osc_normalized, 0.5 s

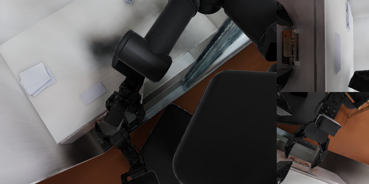R 276 25 197, -5 37 -93, 99 13 0, 95. L 356 57 72, 89 -31 -33, -33 -94 -1, 91. Camera 180 57 949, 13 -19 -97, -83 -56 0

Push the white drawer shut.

[0.000, 0.000, 0.000, 0.000, 0.000, 0.000, -0.78, 0.017, -0.006, -0.010, 0.006, 0.007, -0.001, -0.66]
